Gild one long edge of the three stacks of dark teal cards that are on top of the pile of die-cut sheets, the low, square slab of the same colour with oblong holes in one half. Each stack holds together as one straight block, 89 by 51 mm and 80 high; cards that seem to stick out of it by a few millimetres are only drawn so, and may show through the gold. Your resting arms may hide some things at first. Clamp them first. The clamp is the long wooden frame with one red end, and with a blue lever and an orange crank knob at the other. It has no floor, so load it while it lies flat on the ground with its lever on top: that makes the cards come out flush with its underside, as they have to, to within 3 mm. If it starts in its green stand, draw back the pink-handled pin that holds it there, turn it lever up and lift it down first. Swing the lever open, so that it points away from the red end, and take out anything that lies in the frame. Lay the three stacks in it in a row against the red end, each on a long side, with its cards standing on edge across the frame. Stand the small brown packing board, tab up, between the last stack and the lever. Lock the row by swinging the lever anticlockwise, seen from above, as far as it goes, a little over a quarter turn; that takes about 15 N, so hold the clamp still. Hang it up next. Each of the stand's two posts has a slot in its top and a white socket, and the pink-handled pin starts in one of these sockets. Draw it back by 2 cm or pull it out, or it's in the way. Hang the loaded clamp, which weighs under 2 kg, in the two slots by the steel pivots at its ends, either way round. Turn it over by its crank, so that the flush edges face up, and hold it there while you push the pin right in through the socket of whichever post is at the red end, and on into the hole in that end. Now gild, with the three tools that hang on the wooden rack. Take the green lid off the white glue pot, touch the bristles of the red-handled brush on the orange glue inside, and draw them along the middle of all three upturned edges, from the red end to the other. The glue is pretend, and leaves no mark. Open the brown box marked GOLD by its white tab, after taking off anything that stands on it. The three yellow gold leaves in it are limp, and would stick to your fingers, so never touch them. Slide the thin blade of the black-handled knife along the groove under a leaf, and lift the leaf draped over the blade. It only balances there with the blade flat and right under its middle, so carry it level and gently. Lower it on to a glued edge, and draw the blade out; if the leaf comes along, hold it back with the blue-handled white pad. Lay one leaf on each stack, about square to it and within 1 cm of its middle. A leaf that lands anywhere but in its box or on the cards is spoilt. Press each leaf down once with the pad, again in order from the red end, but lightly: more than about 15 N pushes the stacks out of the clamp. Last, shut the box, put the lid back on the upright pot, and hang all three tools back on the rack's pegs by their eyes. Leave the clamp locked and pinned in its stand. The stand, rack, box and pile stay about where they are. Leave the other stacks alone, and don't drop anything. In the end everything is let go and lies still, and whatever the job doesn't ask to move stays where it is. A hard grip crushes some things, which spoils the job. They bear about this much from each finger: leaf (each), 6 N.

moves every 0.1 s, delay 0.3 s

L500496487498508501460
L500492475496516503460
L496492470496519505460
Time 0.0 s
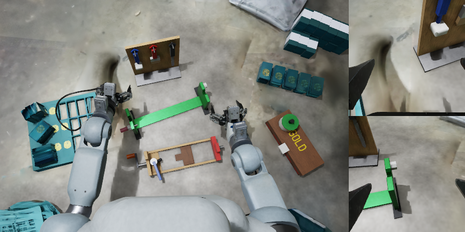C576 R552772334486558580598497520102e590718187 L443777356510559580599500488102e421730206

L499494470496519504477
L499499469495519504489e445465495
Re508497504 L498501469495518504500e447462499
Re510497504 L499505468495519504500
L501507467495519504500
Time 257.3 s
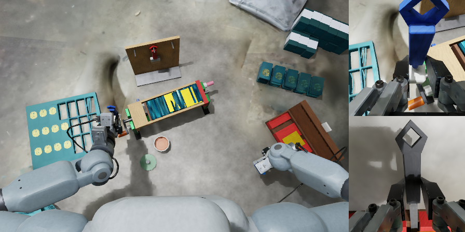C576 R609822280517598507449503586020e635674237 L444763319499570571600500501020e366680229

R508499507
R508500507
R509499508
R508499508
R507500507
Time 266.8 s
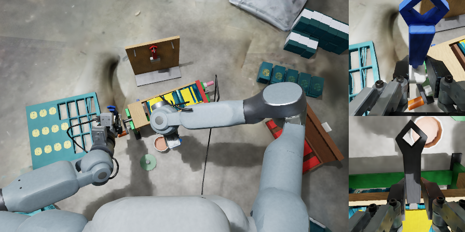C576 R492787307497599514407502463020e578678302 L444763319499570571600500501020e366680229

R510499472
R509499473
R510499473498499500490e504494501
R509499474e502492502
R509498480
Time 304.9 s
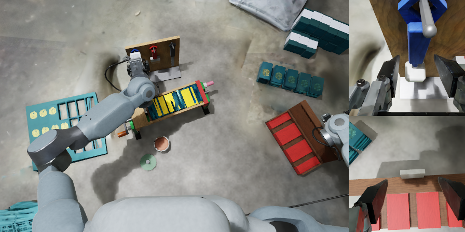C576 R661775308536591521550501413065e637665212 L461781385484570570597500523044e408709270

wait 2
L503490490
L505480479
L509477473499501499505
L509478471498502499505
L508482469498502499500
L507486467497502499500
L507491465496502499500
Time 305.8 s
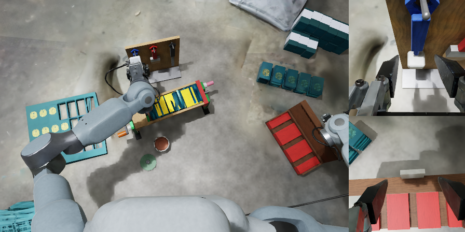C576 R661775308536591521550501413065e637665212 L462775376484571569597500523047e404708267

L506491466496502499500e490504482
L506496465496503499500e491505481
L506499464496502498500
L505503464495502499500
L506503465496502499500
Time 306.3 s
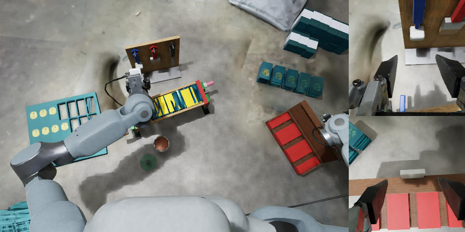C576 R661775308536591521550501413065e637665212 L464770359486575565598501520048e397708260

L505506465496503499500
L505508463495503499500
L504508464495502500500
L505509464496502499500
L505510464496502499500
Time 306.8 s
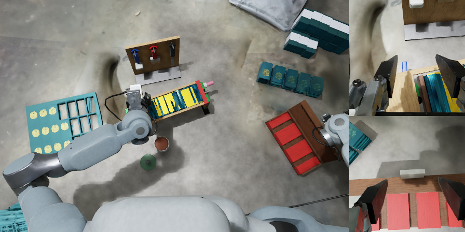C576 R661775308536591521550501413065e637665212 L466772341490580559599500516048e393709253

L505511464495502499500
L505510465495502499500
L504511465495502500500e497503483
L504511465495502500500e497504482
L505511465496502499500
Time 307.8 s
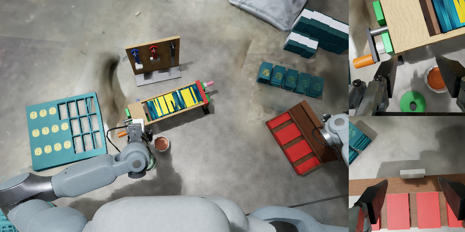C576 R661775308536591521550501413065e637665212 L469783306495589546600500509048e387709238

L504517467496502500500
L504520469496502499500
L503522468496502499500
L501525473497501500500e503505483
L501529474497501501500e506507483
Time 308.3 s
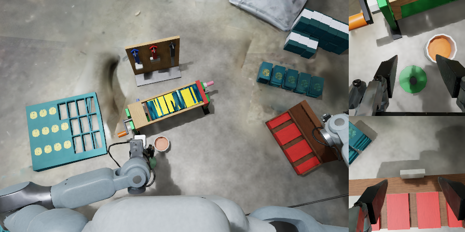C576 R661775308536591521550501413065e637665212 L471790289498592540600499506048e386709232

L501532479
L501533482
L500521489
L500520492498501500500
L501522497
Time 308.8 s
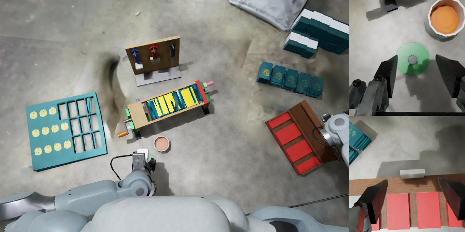C576 R661775308536591521550501413065e637665212 L472803277499593537600499504048e387711226

L498523496
L499513497e505505494
L499511500e505505494
L500511503
L498512503
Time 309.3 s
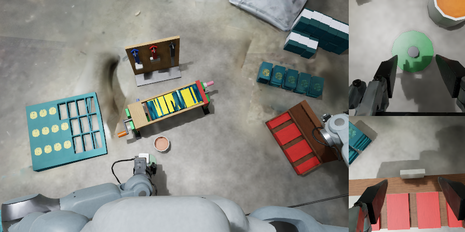C576 R661775308536591521550501413065e637665212 L472814274500594535600499503048e389713224

L499509503
L499508503
L500508504
L500508504
L500507504
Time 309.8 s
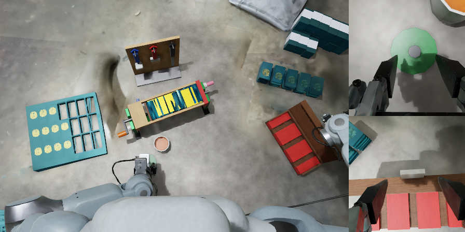C576 R661775308536591521550501413065e637665212 L472818274500594535600499503048e390715223

L500504503
L500502502
hold
hold
hold
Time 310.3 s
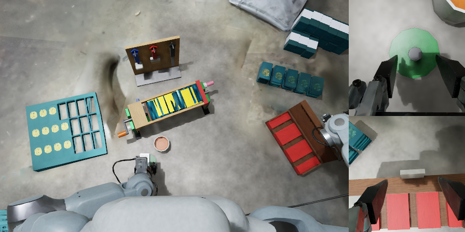C576 R661775308536591521550501413065e637666213 L472821275500594535600499503048e391716223

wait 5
R503508502 L500504501
R506515503 L499508501
R508515502 L498509501
R504509502 L498506500
R502507502 L499504501
R503508503 L500505501
R503508502 L500505501
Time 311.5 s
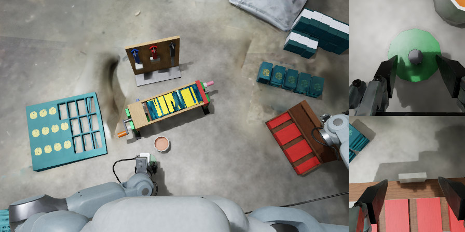C576 R663780309536591521550501413065e637668214 L472824275500594535600499503048e392716224

R503507502 L499504500
R503507502 L499504500
R503507501 L500504500
R502506501 L500504500
R501504501500500500494 L499502500499500500494
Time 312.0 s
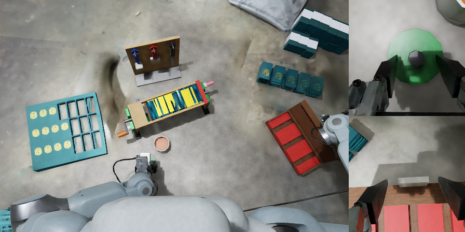C576 R665783310536591521550501413065e636672215 L472826276500594535600499503048e393717224

R500502501500500500494 L499501500499500500494
R500500501500500500488 L499500501500500500488
R500500500500500500488 L499500501500500500488
R500500500500500500488 L499500501500500500488
R500500500500500500488 L499500500500500500488
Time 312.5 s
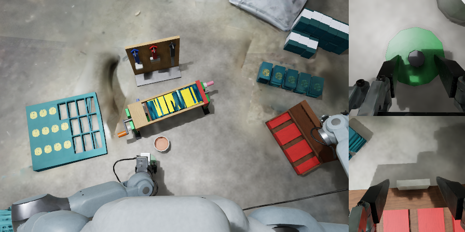C576 R665785310536591521550501413060e635674215 L472827276500594535600499503043e393717224

R500500500500500500488 L499500500500500500488
R500500500500500500488 L499500500500500500488
R500500500500500500488 L499500500500500500488
R499500500500500500488 L500500500500500500489
R499500500500500500494 L500500500500500500489
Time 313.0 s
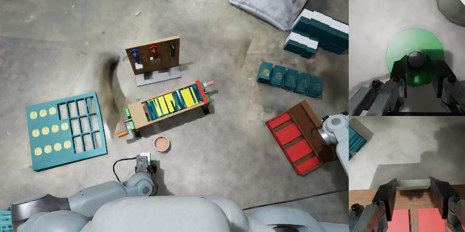C576 R665785310536591521549501413041e635674215 L472827276500594535600499503022e393717224

R499500500500500500494 L500500500500500500494
R499500500500500500494 L500500500500500500494
R500500500500500500504 L500500500500500500494
L500500500500500500504
hold
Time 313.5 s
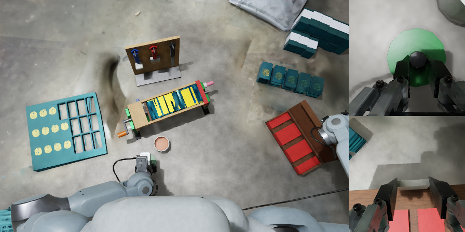C576 R666785310536591521549501413040e635674215 L472827276500594535600499503019e393717224

hold
R495498498501500499500
R490496495502500498500
R486496493502499497500
R485497492501499497500
R484497492501499497500
R484498492502500497500
R483499491502500496500
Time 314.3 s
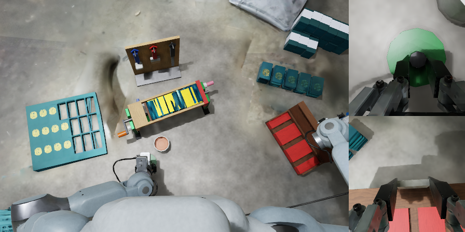C576 R662784308539589523549501413040e636673213 L472827276500594535600499503019e393717224

R483500491502499496500
R482502490502499496500
R481503490502500496500
R479506489502500497500
R480507489502499497500
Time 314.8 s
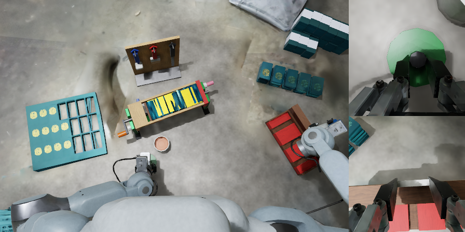C576 R654784303545585526549500413040e635673210 L472827276500594535600499503019e393717224

R479509489502499496500
R479511489502500496500
R479513489502500497500
R480514490502500497500
R481516490502500497500
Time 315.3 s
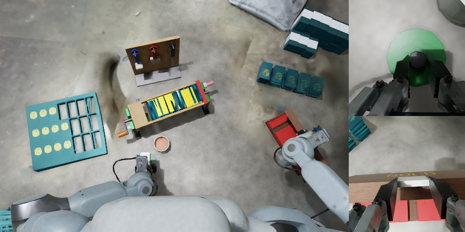C576 R645786299552580530550500413040e633679207 L472827276500594535600499503019e393717224

R482517490502500497500
R485518492502499496500
R485519492502500496500
R489517494502500497500 L500485500
R492514496502500498500 L500470500
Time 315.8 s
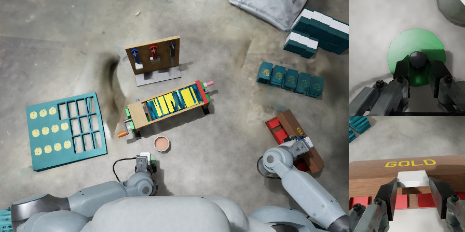C576 R636793294558574533550500413040e627689204 L472827276500594535600499503019e393717224

R493513497501500497500 L503461503
R496508499 L505475503
R497509499501500499500 L509477509
R496511499502499498500e485516491 L510473513
R496513498502499497500e482518489 L513469518
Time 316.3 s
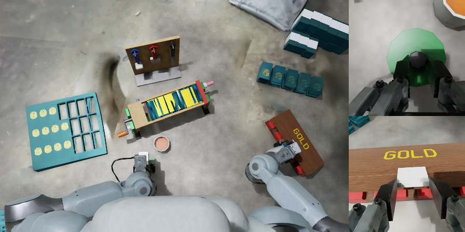C576 R631800291562570535549500413040e621699202 L472817276499594534600499503019e390715224

R496515498502500497500 L517477522
R496517498502500496500 L519484525e517513507
R497518499502500496500 L521491529e522516509
R498518499502500497500 L520499529
R500511500e483513492 L511501519
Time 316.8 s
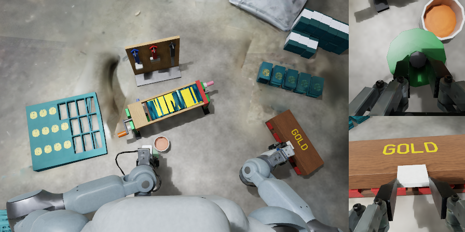C576 R628806290565566537550500413040e614705200 L477806282500594534600499503019e392716227

R501509501501500498500e482513491 L508505516
R501509501502500497500 L509510514
R501509501 L511510516
R501506501 L505506510
R502504502e489507495 L503507506
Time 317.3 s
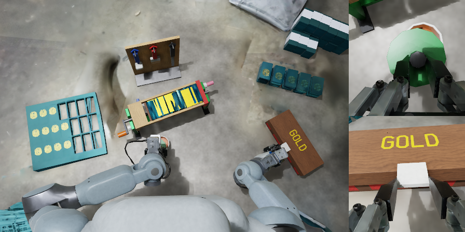C576 R627813289568562539550499413040e606712198 L485807292500594535600499503019e400721231

R502504502501500499500e487508494 L503509504
R503503502 L503509504
R503503502 L503507503e506504497
R503502502501500498500 L503507503e506504496
R503502502e489506497 L502507502
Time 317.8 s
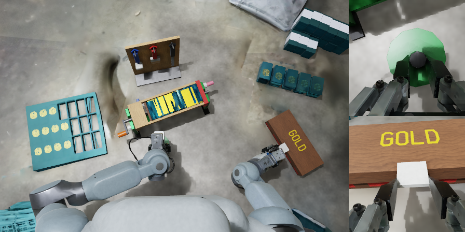C576 R626817289569561539550499413040e601716196 L487811296500594535600499503019e405724234

R503503502e489506495 L501507503
R502503502 L502506503
R502503501 L502503502
R502502501 L502500502
R502502501 L502499501
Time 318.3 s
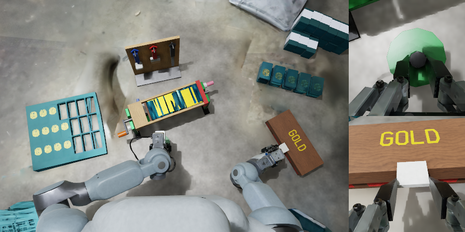C576 R627817289570559540549500413040e597718195 L488815297500594535600499503019e407725233

R502502501
R502502501
R502502501
R502502501
R502502501
R502502501
R502502501
R502502501 L500503501
R502502501 L500506501
R502502501 L500505500
R502502501 L500505499
R502502501 L500506500
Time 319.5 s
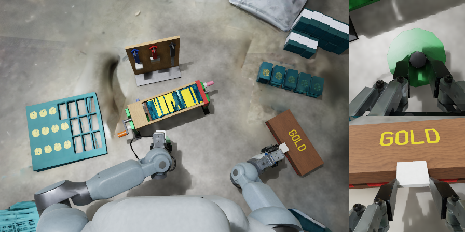C576 R627818289570559540549500413040e597718195 L489816298500594535600499503019e407725233

R502502501 L500505499
R502502501 L500503499
R502502501
R502502501
R502502501
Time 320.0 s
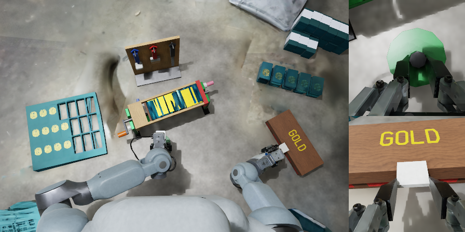C576 R627818289570559540549500413040e597718195 L489818298500594535600499503019e408725233

R502502501
R502502501
R502502501
R502502501 L500500500
R502502501
R502502501
R502502501
R502502501500500500526 L500500500500500500531
R502502501500500500526 L500500500500500500531
R501501500500500500520 L500499500500500500523
R501500500500500500507 L500499500500500500506
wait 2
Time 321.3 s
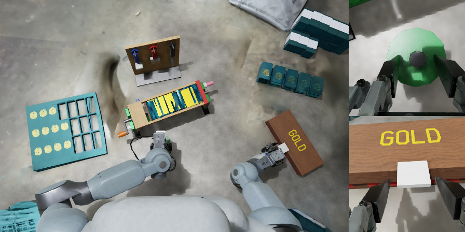C576 R627818289570559540550500413061e597718195 L489818298500594535600499503046e408725233

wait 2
L500488499
L500476497
L501482499
R492494495 L501481498
R484488490e493498485 L499476496
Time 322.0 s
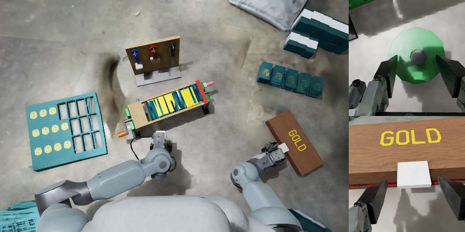C576 R627818290570559540550500413065e597718195 L488815297499594535600499503049e407725233

R482489492e491499484 L502481498
R488493493 L502493500e501501494
R493494496 Le502502493
R493496497
R493496497
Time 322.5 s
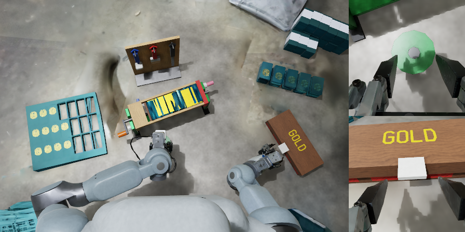C576 R622814287570559540550500413065e595718191 L489805296500594535600499503049e406724233

R492496497
R492497497e492501492
R494499498e492501493
R498500498
hold
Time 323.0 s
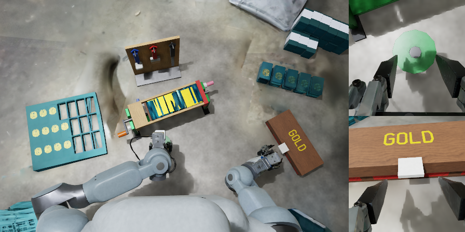C576 R620812285571559540549500413065e594717190 L489806296500594535600499503049e406725231

hold
hold
hold
hold
hold
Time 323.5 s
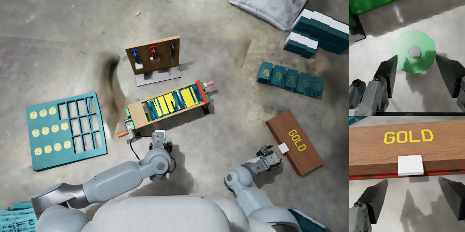C576 R619812285570559540549500413065e593717188 L489806296500594535600499503049e406725231

hold
hold
hold
hold
hold
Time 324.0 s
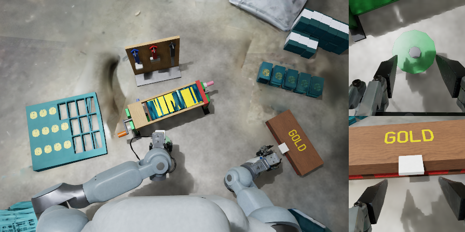C576 R619812285570559540550500413065e593717188 L489806296500594535600499503049e406725231

hold
hold
hold
hold
hold
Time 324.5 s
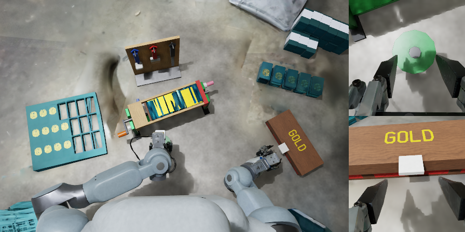C576 R619812285570559540550500413065e593717188 L489806296500594535600499503049e406725231

done
